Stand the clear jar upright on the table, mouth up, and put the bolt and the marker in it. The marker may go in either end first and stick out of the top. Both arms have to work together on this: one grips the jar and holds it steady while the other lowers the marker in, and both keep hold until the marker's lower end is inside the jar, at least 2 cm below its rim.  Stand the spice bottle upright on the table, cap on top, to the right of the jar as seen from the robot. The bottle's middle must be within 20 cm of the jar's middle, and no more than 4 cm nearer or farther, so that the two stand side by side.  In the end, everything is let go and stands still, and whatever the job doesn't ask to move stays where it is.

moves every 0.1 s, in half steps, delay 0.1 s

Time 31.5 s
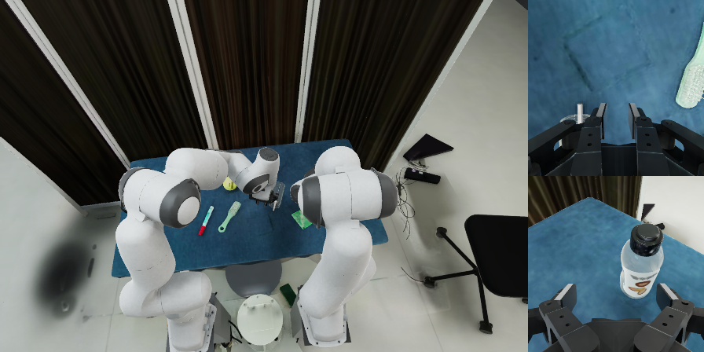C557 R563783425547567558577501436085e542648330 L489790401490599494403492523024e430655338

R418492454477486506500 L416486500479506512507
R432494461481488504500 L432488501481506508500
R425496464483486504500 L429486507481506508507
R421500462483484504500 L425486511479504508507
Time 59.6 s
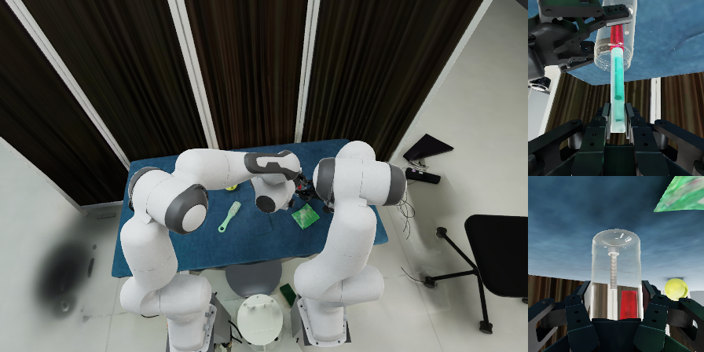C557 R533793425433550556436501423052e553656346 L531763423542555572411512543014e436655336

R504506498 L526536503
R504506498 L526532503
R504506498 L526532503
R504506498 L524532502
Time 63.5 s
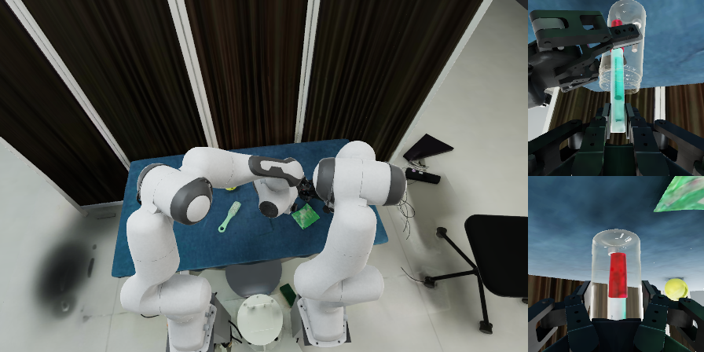C557 R534793425433550556436501423052e553656346 L534771423543554572411512544014e437660343

R504506498
R504506498
R504506498 L500500500500498500530
R504506498 L500500500500498500530
R504506498 L500500500500498500530
R504506498 L500500500500498500520
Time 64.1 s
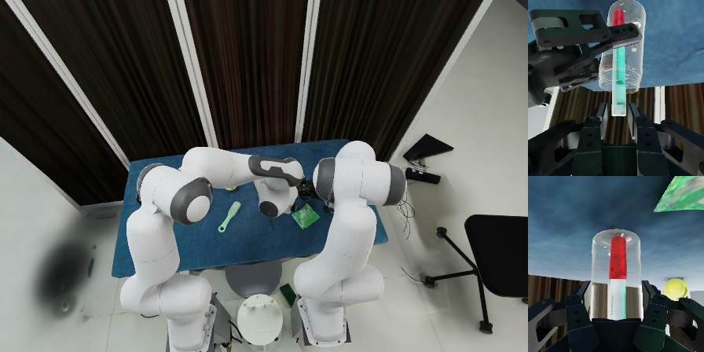C557 R534793425433550556436501423052e553656346 L534771423543554572411512544030e437660343

R504506498 L500502500500498500508
R504506498
R504506498
R504506498
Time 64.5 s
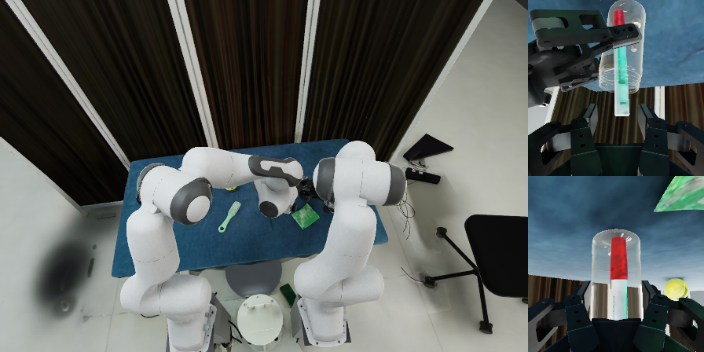C557 R534793425433550556436501423052e553656346 L534771423543554572411512544044e437660343

R504506498
R504506498
R504506498
R504506498
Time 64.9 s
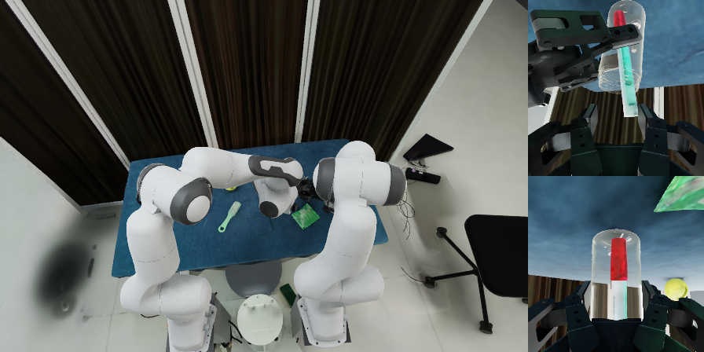C557 R534793425433550556436501423052e553656346 L534771423543554572411513543044e437660343

R504506498500500500533
R504506498500500500533
R504506498500500500533
R502504498500500500527
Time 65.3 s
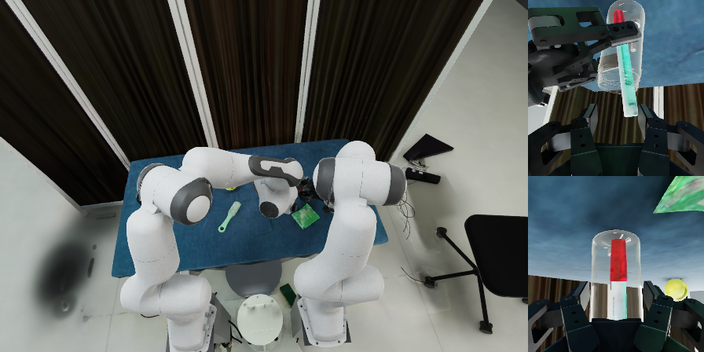C557 R534794425433550555436501423065e553656346 L534771423543554573411512543044e437660343

R502496500500500500514
R502490502
R502486502
R500488502
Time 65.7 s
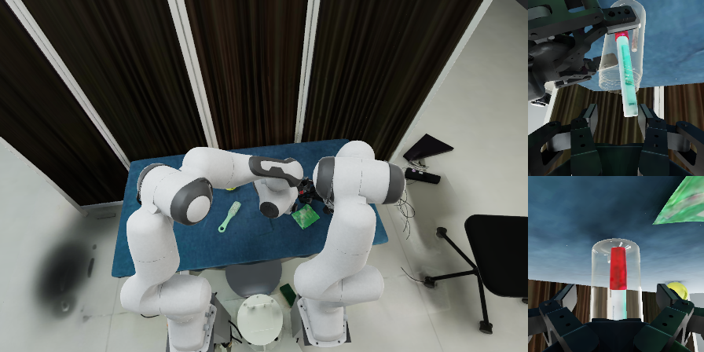C557 R534795425433550555437501423085e553657348 L534771423543554573411512543044e437660343

R498488498
R498490498
R498490496
R498490496
R507484489 L495492489
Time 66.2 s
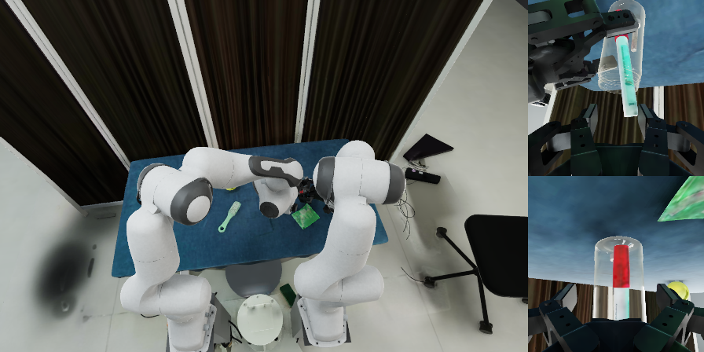C557 R534795425434550555436501423085e553656347 L534771423543554573411512543044e437659343

R516478479 L490482481
R538458460 L476456455
R556438439 L463430432
R567416428 L454406417
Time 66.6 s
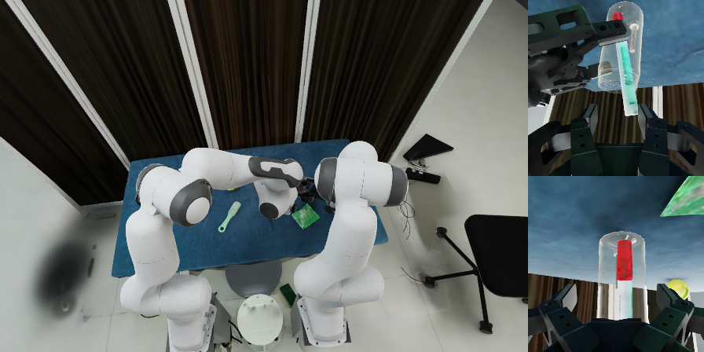C557 R537792424434550556437502423085e554654344 L533770421542554573411511543044e437658339

R568400426 L446388412
R549408436 L447400428
R529424449 L453418447
R508454465 L465452466
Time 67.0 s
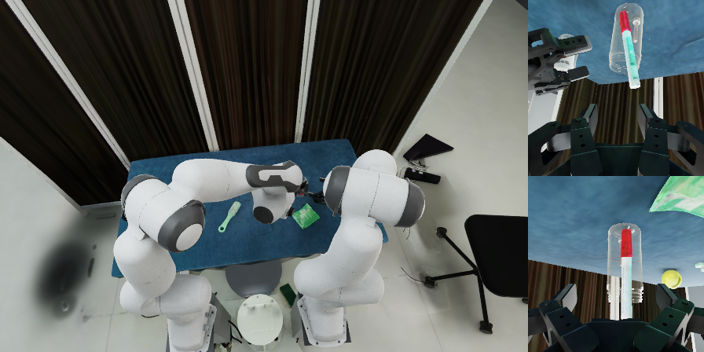C557 R548780417434550556436503423085e556648331 L529756411543553573411511545044e436649323

R495480473 L476482482
R492500481494498501500 L485502490494498499500
R494508483494498501500 L490512495492500499500
R495510485494498501500 L492512495492500497500
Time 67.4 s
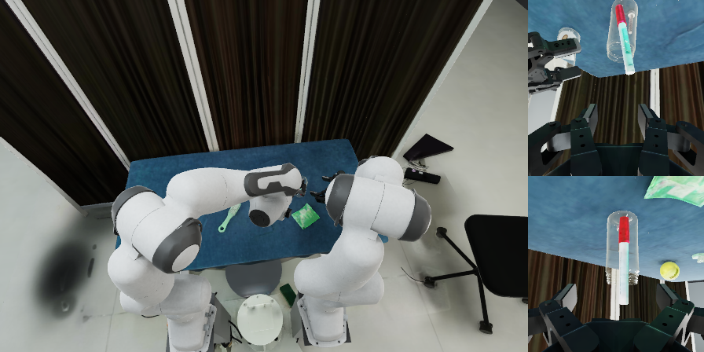C557 R549775415434549557436503424085e556646324 L526751408542552574411510544044e436646313

R495508487494498501500 L496510496492500497500
R497508490 L498508498494500497500
R499504494 L502504498
L504504498
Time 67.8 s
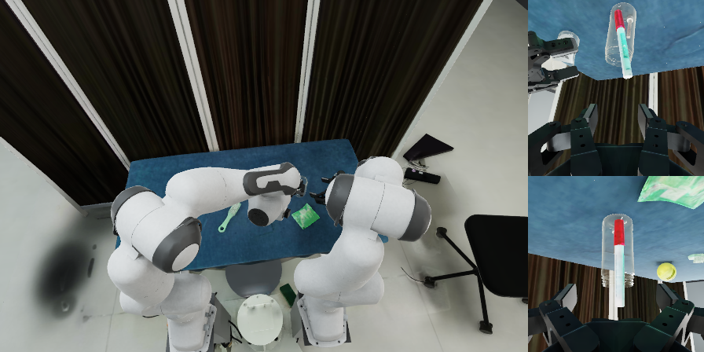C557 R548775413433550556436501423085e556646324 L525752408542554573410511543044e436646314

L504502498
L504502500
hold
hold
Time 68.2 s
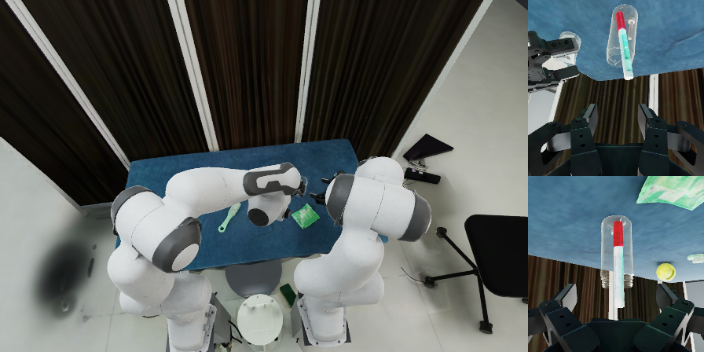C557 R548776413433550556436501423085e556646324 L525752408542554573410512543044e436646314

hold
hold
L502498502
L502498504
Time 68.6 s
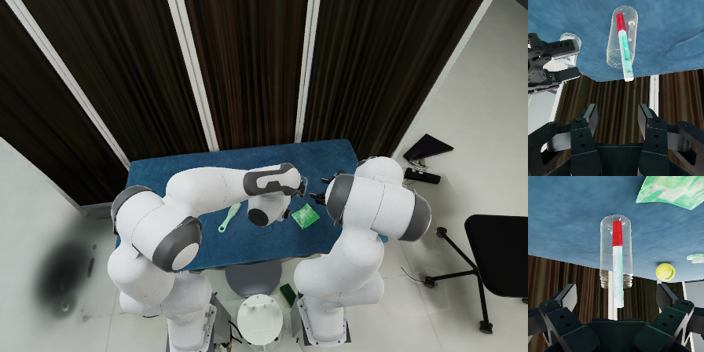C557 R548776413433550555436501423085e556646324 L525752407542554573411512543044e436646314

L502496504
L502498502
hold
hold
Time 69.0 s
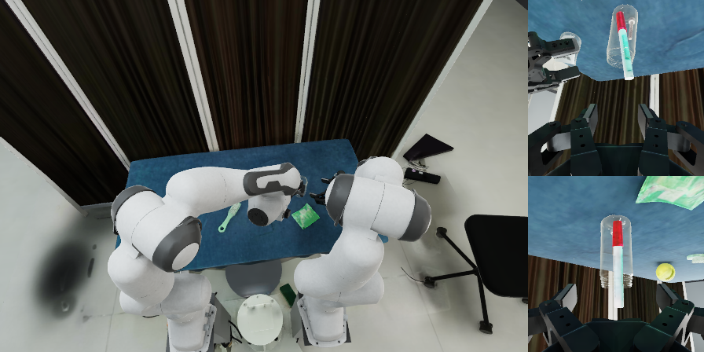C557 R548776413433550555436501423085e556646324 L525752408543554573411512544044e436646314

hold
hold
hold
hold
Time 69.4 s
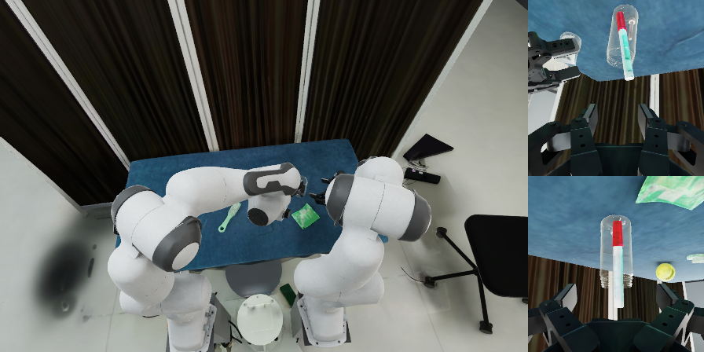C557 R548776413433550555436501423085e556646324 L525752408543554573411512544044e436646314

hold
hold
hold
hold
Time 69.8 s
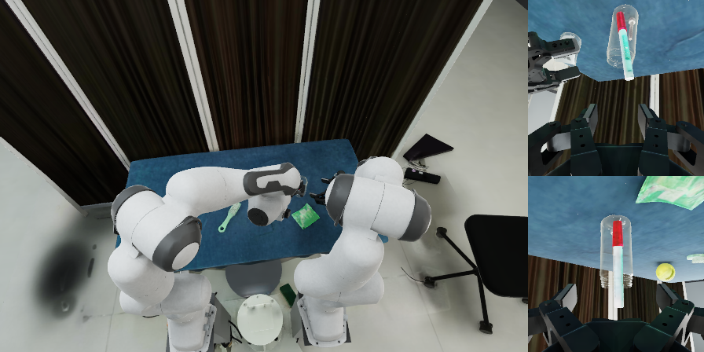C557 R548776413433550555436501423085e556646324 L525752408543554573411512544044e436646314

hold
hold
hold
hold
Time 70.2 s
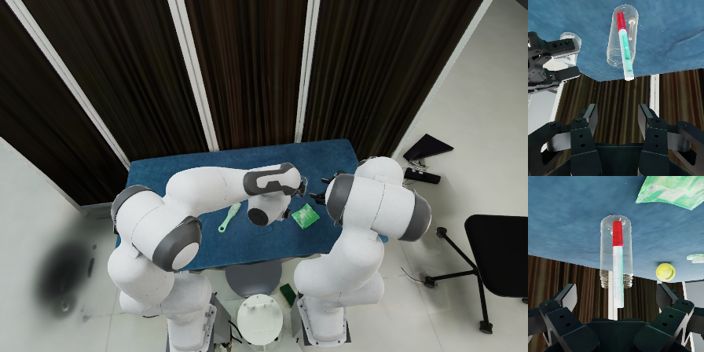C557 R548776413433550555436501423085e556646324 L525752408543554573411512544044e436646314

done
